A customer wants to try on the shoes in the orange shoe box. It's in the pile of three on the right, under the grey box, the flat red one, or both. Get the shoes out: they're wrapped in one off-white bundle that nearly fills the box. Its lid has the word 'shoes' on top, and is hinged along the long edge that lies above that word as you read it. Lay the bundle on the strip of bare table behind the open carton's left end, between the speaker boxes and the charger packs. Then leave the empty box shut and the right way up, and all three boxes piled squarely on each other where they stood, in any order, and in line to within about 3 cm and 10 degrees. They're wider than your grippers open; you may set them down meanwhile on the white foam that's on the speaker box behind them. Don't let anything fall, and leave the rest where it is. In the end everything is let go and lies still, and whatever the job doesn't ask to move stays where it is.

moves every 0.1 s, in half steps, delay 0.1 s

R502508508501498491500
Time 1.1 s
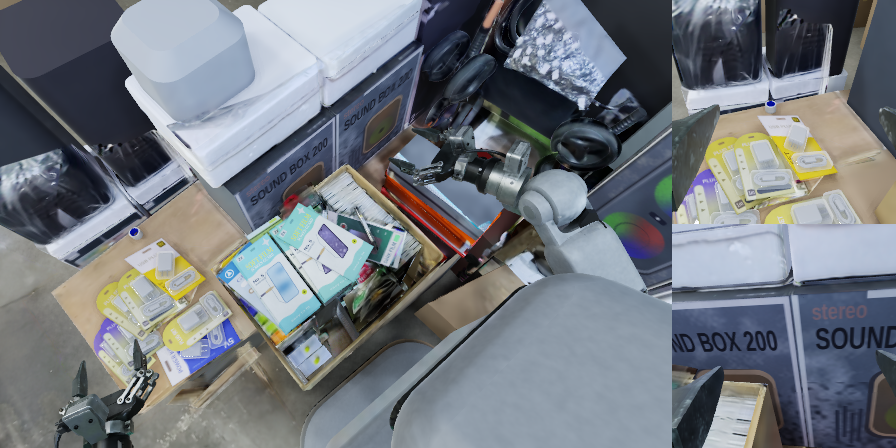C567 R532668365420527554557502582089e639677253 L405674264463530588592496540089e493678136

R502514515503494481500
R507526530508490465484e573428595
R509536541509486451484e586396627
R510548544510482443476
R510544549510482443484
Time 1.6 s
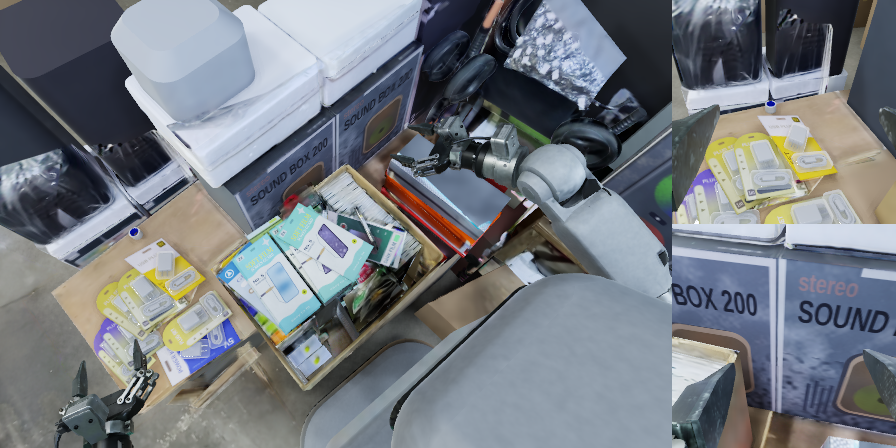C567 R533675372427546550548483586074e650663272 L405674264463530588592496540089e493678136

R509542546511480445478e538340642
R510544544511476445485e516338633
R511546540509472449481
R511542540506468452487
R509536539506464457483
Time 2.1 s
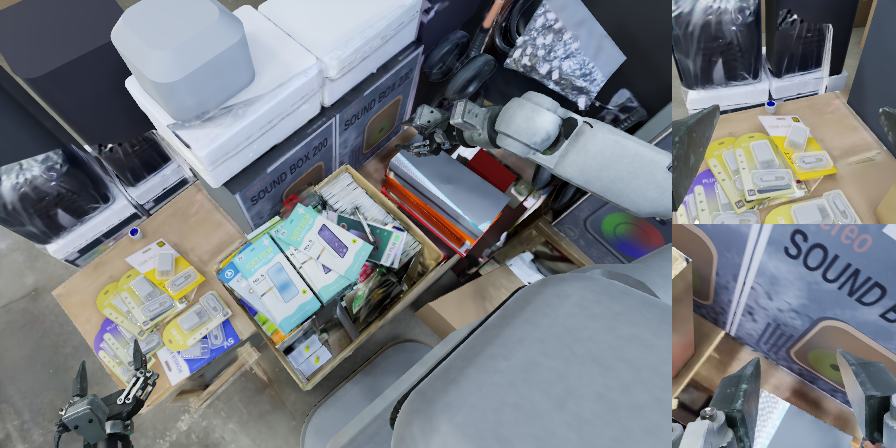C567 R536685382445572541515460590044e655631303 L405674264463530588592496540089e493678136

R508532540504460460489
R509532539503458462484
R511532542502458463489
R509532539502458463484
R511532540503456462489
